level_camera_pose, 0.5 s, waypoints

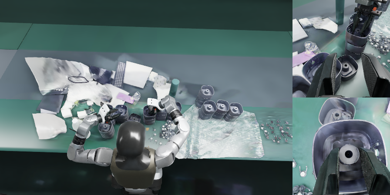R 36 1017 532, -65 76 2, 4 1 100, 24. L -149 917 472, 79 34 51, 55 -3 -84, 30. Camera 1141, 1 85 53, 100 -2 0
R509754383435576502504501600024 L463729368579534551555497416030

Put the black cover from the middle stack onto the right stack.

R509755383436577501504502600039 L463729368579534550554497416029
